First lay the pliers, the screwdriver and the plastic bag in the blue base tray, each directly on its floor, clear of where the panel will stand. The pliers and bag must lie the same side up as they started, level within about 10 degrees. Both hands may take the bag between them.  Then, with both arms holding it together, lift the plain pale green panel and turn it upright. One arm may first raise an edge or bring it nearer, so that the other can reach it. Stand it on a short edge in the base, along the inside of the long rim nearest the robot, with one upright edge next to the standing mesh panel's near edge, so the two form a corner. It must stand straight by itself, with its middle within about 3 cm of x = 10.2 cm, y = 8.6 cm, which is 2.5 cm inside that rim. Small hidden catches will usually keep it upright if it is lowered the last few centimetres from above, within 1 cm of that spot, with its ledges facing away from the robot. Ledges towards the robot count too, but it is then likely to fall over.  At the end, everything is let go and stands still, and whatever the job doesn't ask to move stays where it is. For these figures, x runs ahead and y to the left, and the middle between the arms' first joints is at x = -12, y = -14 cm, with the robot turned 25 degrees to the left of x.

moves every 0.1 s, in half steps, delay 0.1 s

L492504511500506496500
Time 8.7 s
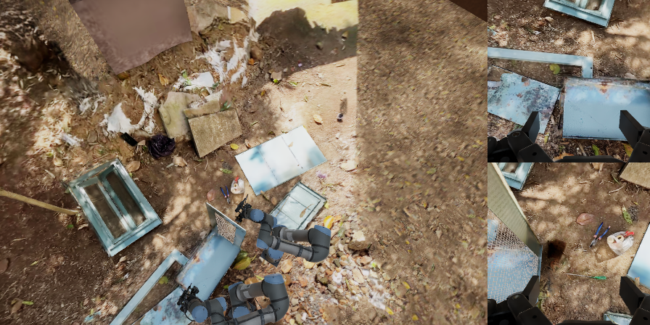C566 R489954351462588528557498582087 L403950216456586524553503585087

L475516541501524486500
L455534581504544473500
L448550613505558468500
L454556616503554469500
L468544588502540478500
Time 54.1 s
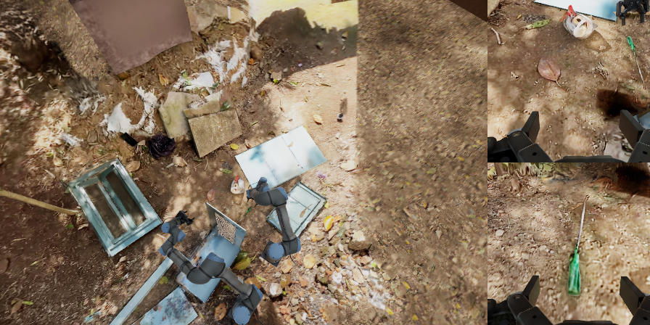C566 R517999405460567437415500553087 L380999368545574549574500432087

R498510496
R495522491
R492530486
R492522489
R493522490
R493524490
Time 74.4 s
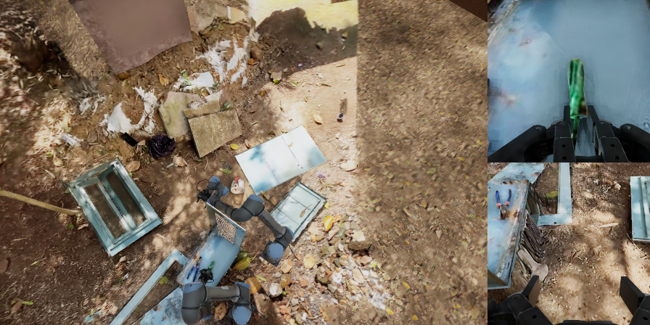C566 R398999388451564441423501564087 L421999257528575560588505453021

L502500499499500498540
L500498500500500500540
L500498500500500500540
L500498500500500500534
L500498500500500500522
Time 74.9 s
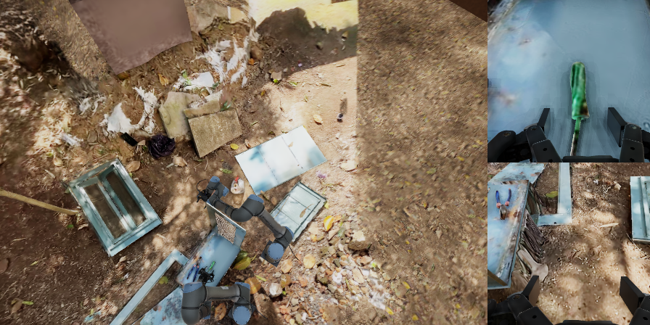C566 R398999388451564441423501564087 L421999257529575559588504453077

L500498500500500500510
hold
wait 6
L497490495
L495478491
L493474488
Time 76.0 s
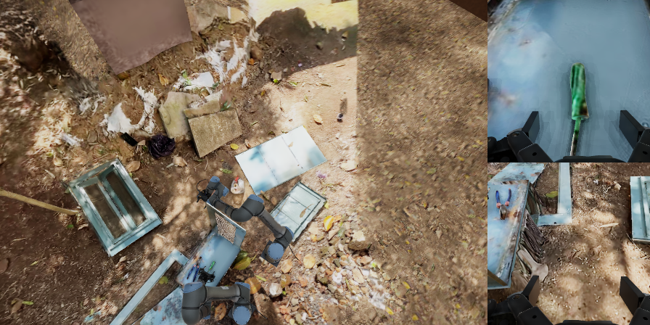C566 R398999388451564441423501564087 L421999257529575559588504453087

L494474489
L493474488
L494472489
L493472488
L495472487
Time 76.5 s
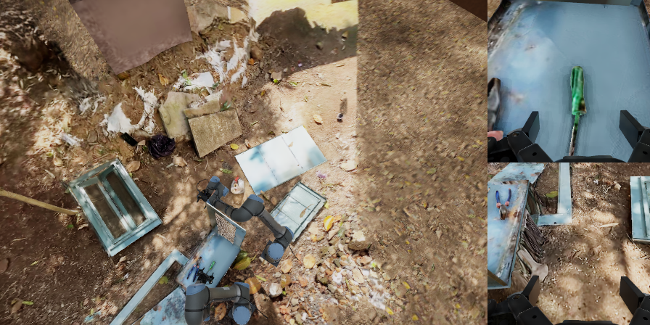C566 R398999388451564441423501564087 L420999254529575559588504453087

L493474488
L496484493
L499494498
hold
hold
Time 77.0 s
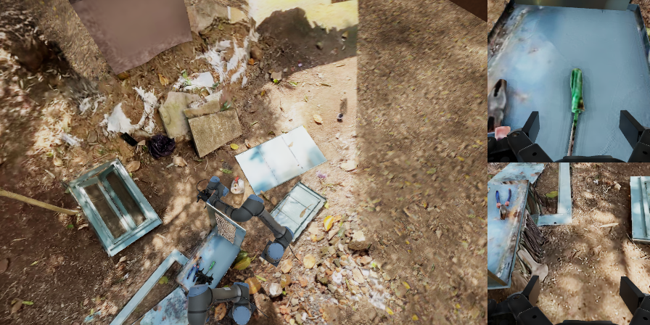C566 R398999388451564441423501564087 L419999253529575559588504453087

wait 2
R511514528504502500500
R545548603511506496500
R605598705522512490500
R589584663518510490500
R637608701522510486500
R702634738523510480500
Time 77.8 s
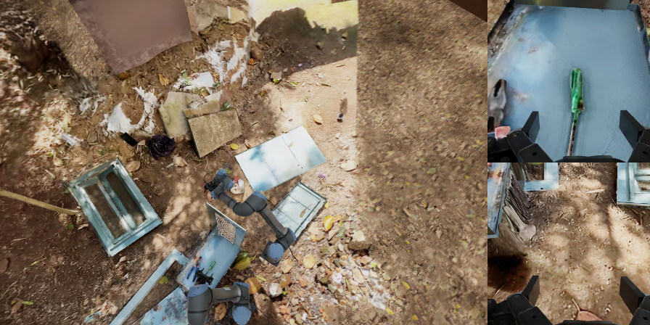C566 R413999416451573452427496568087 L419999253529575559588504453087

R682616713520508482500
R719622693518508479500
R763630682517506477500
R738614662515506481500
R721596614508504482500
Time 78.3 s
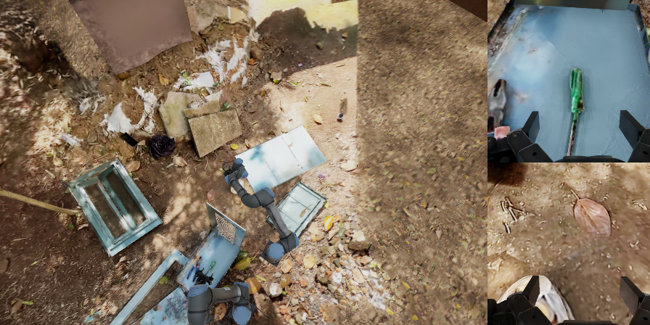C566 R464999465461586468431496572087 L419999253529575559588504453087

R698582584507502483500
R702580583507502483500
R593540529502500492500
R523514504
R500508496
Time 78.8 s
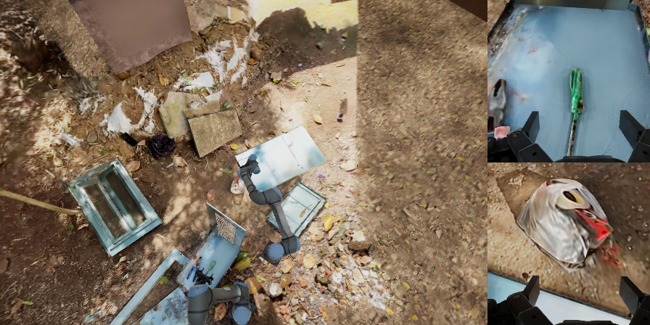C566 R499999481470591472432500573087 L419999253529575559588504453087

R499504498
hold
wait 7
R503512496500502500500
R503522494500504500500
R506530490500506500500
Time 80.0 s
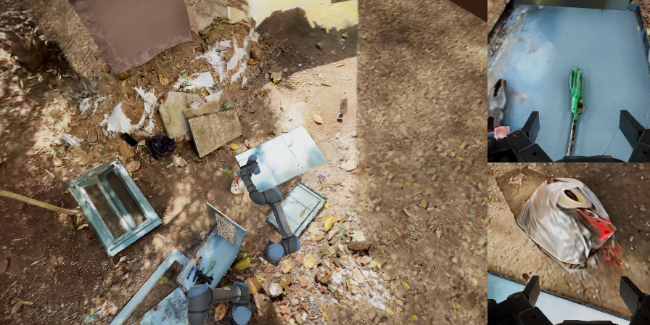C566 R499999480470591473433500574087 L419999253529575559588504453087

R507530492500506500500
R507530492498506501500
R500528491
R492526489497502504500
R486524487497500504500
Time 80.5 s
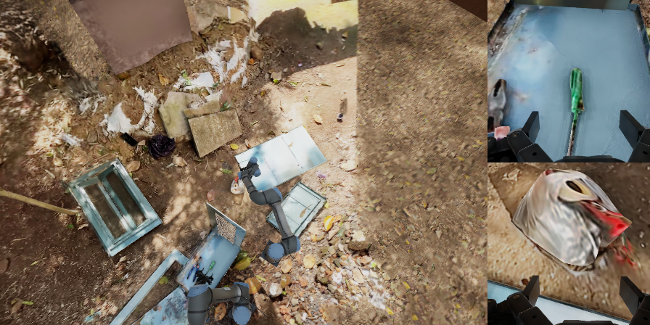C566 R500999478468591473435500576087 L419999253529575559588504453087

R483524486496500505500
R484522488496500505500
R481514485496500505500
R477508483494500506500
R475504479495500507500
